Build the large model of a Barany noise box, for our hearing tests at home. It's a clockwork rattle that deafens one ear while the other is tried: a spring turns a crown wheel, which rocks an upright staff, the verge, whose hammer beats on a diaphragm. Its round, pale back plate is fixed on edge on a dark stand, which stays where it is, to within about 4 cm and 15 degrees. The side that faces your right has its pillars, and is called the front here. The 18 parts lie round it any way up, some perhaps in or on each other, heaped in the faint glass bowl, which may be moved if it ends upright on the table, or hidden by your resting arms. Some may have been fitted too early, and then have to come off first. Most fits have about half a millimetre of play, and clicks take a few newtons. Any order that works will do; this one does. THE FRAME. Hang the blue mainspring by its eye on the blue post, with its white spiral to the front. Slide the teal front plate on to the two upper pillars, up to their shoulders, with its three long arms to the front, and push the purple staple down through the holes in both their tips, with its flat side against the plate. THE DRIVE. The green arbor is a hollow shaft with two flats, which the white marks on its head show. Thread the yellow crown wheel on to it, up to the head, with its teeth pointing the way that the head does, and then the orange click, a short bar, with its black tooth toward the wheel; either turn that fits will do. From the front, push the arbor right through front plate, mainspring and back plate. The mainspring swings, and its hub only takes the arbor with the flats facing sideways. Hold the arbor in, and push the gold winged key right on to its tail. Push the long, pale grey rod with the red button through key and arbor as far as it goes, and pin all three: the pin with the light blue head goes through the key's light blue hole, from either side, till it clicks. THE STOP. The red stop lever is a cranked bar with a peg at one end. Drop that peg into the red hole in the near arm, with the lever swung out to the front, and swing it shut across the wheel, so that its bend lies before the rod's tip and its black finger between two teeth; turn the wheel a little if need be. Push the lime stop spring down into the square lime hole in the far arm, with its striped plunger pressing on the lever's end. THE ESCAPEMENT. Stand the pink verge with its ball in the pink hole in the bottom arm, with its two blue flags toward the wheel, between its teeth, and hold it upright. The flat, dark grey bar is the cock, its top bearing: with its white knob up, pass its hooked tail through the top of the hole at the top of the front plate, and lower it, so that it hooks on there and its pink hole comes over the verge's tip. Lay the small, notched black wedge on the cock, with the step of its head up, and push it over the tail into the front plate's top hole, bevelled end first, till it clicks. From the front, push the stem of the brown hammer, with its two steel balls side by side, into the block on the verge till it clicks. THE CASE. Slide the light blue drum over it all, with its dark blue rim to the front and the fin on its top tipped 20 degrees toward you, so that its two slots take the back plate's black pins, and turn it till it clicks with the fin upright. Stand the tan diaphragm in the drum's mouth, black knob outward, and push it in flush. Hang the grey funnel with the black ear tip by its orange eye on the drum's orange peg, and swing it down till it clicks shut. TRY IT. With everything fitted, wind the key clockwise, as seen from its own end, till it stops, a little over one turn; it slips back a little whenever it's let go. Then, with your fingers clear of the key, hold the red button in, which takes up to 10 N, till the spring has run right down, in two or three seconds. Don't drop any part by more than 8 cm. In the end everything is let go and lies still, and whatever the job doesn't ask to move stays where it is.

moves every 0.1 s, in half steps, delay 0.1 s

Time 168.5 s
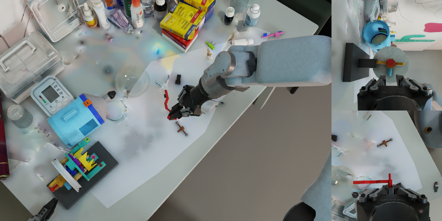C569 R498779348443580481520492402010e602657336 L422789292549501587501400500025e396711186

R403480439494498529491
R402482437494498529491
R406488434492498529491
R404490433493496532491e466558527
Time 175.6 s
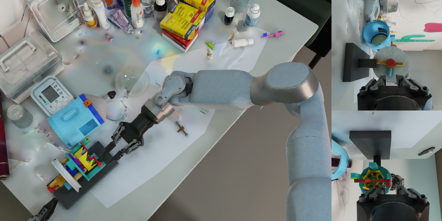C569 R456787321430526433569498427024e580715343 L422789292549501587501400501025e396711186

R568486569497534485500e613476481
R574488576497548480500
R583496574497544480500
R582494569496536482500
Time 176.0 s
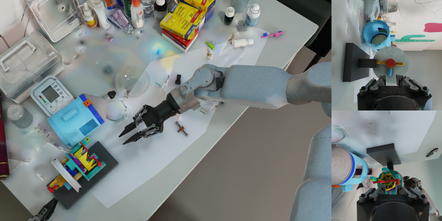C569 R471785339418536456543489410024e601708339 L422789292549501587501400501025e396711186

R581500575497534483500
R581504579499532484500
R580506581498530486500
R579506583498530486500e554484465
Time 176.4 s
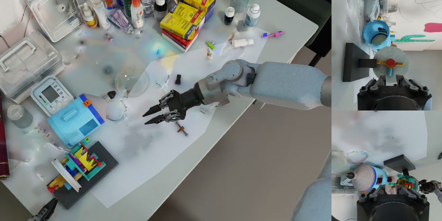C569 R488786355414545475519484403024e616701332 L422789292549501587501400501025e396711186

R581510584499530484505e549488466
R579510583498528486505
R578510585498528486505
R580514590499528484500
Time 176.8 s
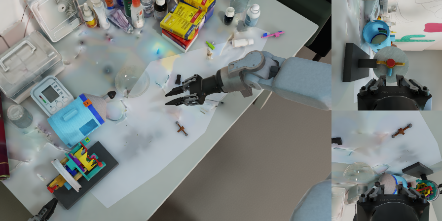C569 R504788372417555492497482402029e624698327 L422789292549501587501400501025e396711186

R578512589501528485500
R577512591501528485500
R578514589499526484500
R576514593499528484500
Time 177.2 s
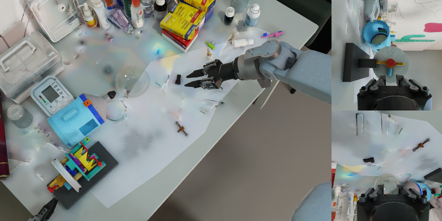C569 R520792389424564507476483404030e627695324 L422789292549501587501400501025e396711186

R575518595499530484500
R574520592498530481500
R572524593499530479500e493516505
R564526591499532479500e487522509
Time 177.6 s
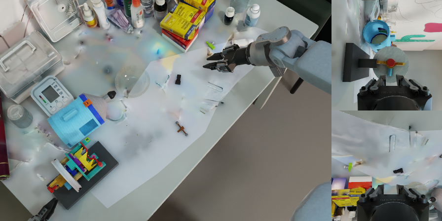C569 R536796408437574522454487412030e626696325 L422789292549501587501400501025e396711186

R558540588496538473500
R555548586494540468500
R516550566497532476500
R492554550498526481500
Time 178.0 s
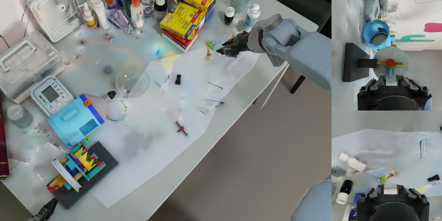C569 R547804425461585534431497428030e621700329 L422789292549501587501400501025e396711186

R486538520497512489500
R491514504
R505500503
hold
